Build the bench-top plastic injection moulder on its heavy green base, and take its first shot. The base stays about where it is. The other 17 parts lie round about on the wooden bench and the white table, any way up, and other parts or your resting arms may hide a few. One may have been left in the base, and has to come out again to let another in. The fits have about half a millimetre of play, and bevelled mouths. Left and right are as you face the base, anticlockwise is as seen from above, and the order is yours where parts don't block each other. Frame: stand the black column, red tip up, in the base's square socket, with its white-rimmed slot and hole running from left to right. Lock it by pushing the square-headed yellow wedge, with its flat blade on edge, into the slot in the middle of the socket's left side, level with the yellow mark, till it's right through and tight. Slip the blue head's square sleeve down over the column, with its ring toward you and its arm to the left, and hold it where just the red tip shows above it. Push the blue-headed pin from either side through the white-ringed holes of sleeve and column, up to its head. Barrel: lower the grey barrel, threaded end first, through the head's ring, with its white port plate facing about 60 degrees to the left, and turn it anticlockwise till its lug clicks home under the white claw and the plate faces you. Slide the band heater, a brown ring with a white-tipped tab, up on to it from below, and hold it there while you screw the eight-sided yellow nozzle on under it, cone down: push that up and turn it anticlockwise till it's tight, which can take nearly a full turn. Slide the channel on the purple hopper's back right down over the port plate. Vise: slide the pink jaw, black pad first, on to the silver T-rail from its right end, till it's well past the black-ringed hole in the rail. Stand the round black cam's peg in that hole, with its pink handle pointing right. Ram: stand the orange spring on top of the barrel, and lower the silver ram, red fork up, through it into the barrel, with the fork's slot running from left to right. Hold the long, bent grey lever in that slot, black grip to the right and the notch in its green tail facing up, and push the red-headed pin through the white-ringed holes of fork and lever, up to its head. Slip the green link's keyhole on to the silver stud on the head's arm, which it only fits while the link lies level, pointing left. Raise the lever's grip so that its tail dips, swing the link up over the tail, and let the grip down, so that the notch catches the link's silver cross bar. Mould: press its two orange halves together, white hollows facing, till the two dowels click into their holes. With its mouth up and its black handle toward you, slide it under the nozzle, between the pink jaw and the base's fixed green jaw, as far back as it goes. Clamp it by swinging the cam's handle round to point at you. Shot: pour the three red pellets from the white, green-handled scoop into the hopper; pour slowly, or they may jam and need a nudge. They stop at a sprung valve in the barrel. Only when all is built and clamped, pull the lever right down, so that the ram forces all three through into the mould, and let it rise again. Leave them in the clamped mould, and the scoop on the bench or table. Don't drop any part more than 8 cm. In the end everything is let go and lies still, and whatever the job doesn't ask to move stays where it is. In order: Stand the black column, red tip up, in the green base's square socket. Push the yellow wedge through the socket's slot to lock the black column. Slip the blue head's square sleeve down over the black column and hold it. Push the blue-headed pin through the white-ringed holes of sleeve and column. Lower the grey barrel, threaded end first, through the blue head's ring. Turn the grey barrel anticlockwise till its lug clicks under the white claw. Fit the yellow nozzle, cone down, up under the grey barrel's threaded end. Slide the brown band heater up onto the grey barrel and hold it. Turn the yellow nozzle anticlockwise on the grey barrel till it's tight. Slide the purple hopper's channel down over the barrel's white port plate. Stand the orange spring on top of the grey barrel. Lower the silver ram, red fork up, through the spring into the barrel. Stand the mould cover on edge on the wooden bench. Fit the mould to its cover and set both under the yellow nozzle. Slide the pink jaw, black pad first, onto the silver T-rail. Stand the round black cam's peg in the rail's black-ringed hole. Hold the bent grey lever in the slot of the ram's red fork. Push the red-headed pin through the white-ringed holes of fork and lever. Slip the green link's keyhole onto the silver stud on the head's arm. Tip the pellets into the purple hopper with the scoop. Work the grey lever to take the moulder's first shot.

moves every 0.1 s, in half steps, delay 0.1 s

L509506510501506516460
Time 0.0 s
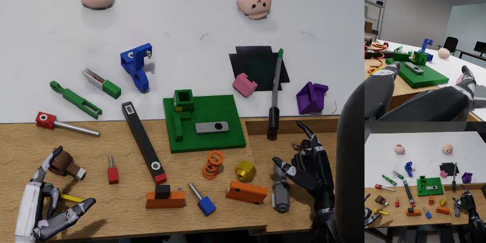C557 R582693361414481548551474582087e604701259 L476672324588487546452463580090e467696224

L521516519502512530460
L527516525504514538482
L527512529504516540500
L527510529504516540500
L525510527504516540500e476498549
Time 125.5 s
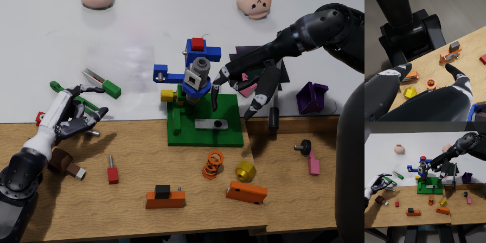C557 R543656352485568428406512531050e617614335 L482675368596502527474484595032e438677269

R518552461523476487500
R512546465527474487500
R507540470529474489500e506512498
R505536478532474492500e504516500
R501538480530476492500
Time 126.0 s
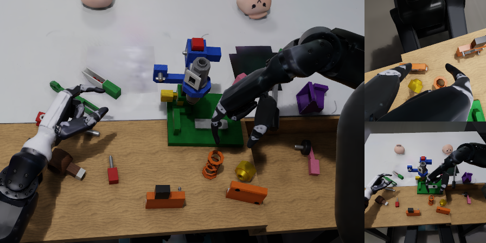C557 R546667345505580441403518515050e619615335 L482675368596502526474484595032e438677269

R501540482530478492500
R497536488532478492500
R494532492534478492500
R492530496534478494500e490508503
R488528499536480496500e490512503
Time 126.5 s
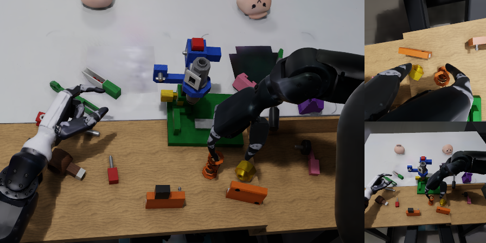C557 R547678342523593471403524502051e618616335 L482675368596502526474484595032e438677269

R486530501536482496500
R484532505534484496500
R481530511536486496500
R475528521538488498500
R471526527538490500500
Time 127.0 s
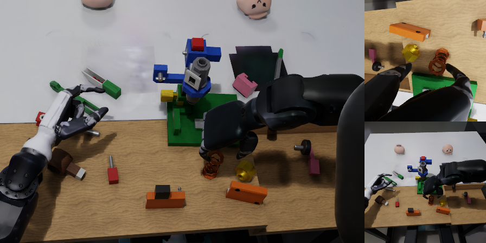C557 R545685346529595506404530499051e614618336 L482675368596502526474484595032e438677269

R464522532540492502500
R462520532540494502500
R456516530538496504500
R455512528538496506500e468554500
R455506526538498508500e472566497
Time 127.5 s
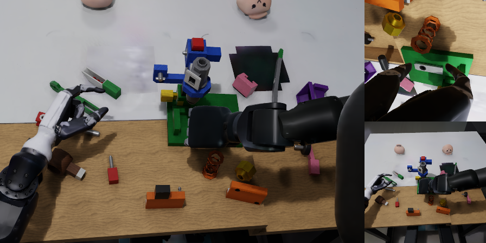C557 R539689356529588537405529506051e607620337 L482675368596502526474484595032e438677269

R463512518534504508500
R467506512534506508500
R465494512536506508500e475572489
R470486508534508508500
R476490503530512507500
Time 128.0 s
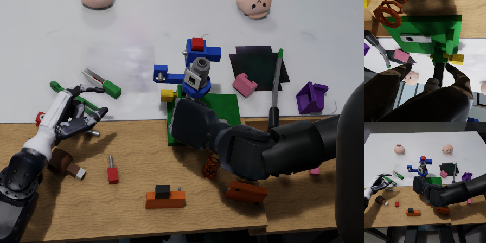C557 R530686365527570566404519518051e601633336 L482675368596502526474484595033e438677269

R480482503530516507500e471572479
R478470507530516509500e465564478
R482468505528518505500
R484460505528522503500
R478442507530522502500e434690385
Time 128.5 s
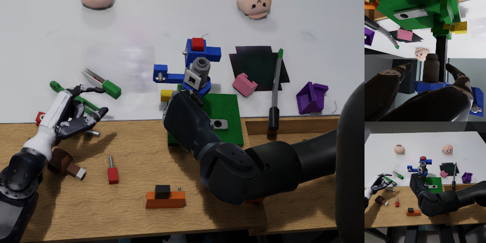C557 R527677369535549580407506537051e593649331 L482675368596502526474484595033e438677269

R484432509530530498500e417700368
R506480500510542491500
R494496498501540488500
R471496489498518496500
R469496486
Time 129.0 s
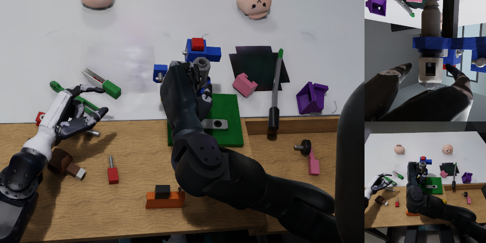C557 R527661375558529576420501561051e576672314 L482675368596502526474484595033e438677269

R486496493
R498496500
R502494500
R502494502
R502498502
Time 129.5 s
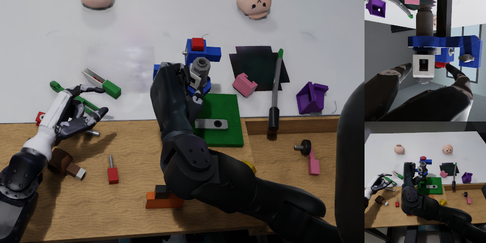C557 R524660373558529576420500560051e572672313 L482675368596502526474484595033e438677269

hold
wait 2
R508494508504500498500
R515490515506500498500
R517490519508500498500
R515492517506502498500
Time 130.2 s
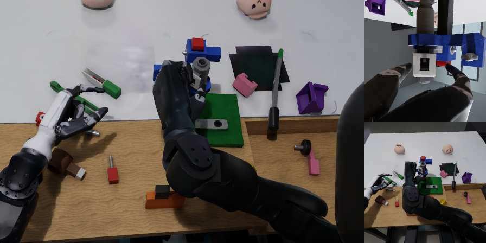C557 R525659375558527577421500561051e573672313 L482675368596502526474484595033e438677269

R511492513
R507490510
R509492512
R509492512502498500500
R507494510
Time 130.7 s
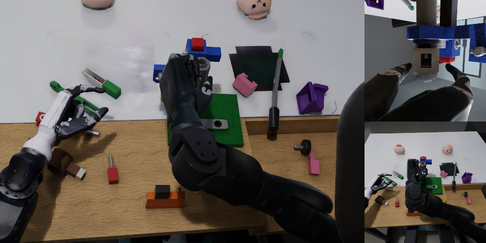C557 R528657377560524577421499562051e575671315 L482675368596502526474484595033e438677269

R506498506
R500498504e507492510
Re506492508
hold
hold
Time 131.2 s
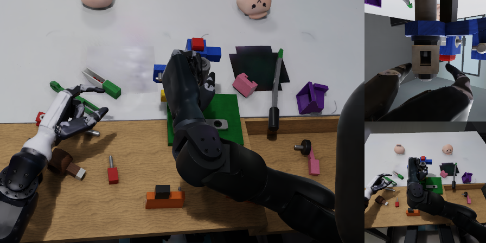C557 R529656379559523577421498561051e577670316 L482675368596502526474484595033e438677269

hold
hold
hold
hold
R500500498500500500460
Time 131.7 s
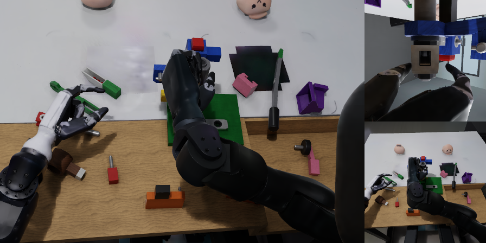C557 R529656379559524578420498561051e577670316 L482675368596502526474484595033e438677269

R500502498500500500460
R500502500500500498467
R500502500500500498473
R500500500500500500473
R500500500500500500473
